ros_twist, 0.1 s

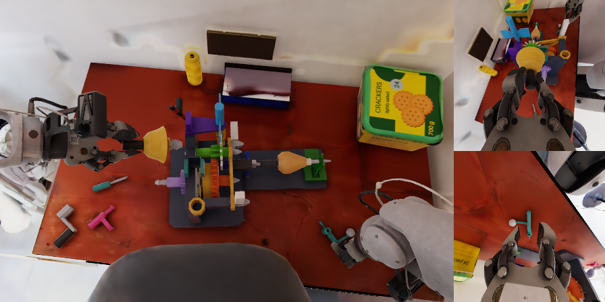R 244 -297 60, -1 1 -100, -58 82 2, 37. L 407 147 275, 18 -83 -52, -98 -11 -16, 18. Camera 167 -24 852, 37 0 -93, 0 -100 0

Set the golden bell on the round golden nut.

right_twist: {linear: {x: 0.000, y: 0.000, z: 0.000}, angular: {x: 0.00, y: 0.00, z: 0.00}}
right_gripper: {position: 0.036}
left_twist: {linear: {x: -0.031, y: -0.063, z: 0.021}, angular: {x: 0.07, y: -0.51, z: -0.51}}
left_gripper: {position: 0.000}
